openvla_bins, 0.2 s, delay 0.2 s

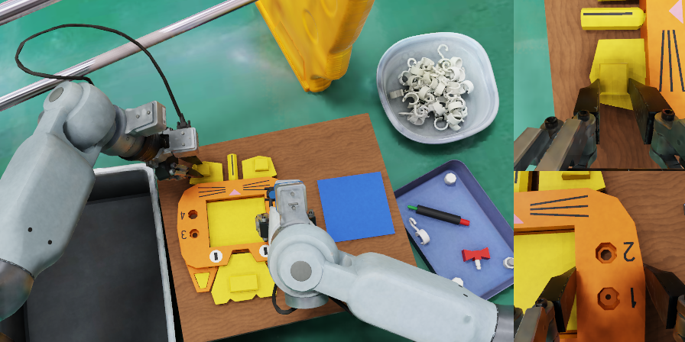R 46 78 1064, -5 -13 99, 99 -10 4, 55. L -108 -3 1091, 49 26 83, 11 93 -35, 23. Camera 1193, 0 -35 -94

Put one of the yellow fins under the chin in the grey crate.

128 128 128 128 128 128 101 128 122 131 129 129 130 23
